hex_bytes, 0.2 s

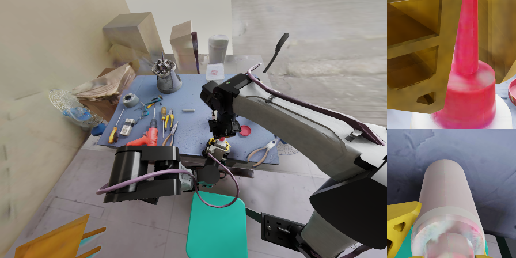R 68 440 203, 1 100 0, 99 -1 12, 24. L 63 484 196, 41 7 91, 91 0 -41, 41. Camera 568, -10 87 48, 99 12 0

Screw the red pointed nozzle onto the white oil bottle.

8008008007F9804AC8DB27FA8037FB7FB8007FEB75
